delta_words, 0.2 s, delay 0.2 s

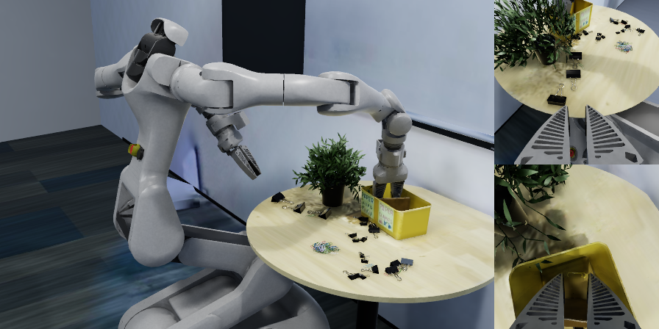R 451 771 1740, 6 95 31, 99 -9 9, 43. L 26 707 1852, 57 78 -25, -40 0 -92, 29. Base. Camera 819, 0 34 94, 100 0 0

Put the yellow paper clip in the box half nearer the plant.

R right 4 up 82 near 12 tipaway 0 close 1 L right 0 tipaway 0 open 1
